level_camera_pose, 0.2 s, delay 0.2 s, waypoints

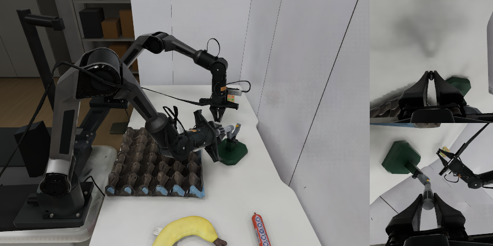R 113 449 618, 63 31 71, -36 -69 62, 24. L 143 543 841, 5 100 -7, 89 -7 -44, 11. Camera 598, 0 56 83, 100 0 0
R528612404563531571464431562024 L536636460505600493589493456011

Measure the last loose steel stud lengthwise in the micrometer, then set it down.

R528612404563531571464431562017 L533646465499600500591501458000
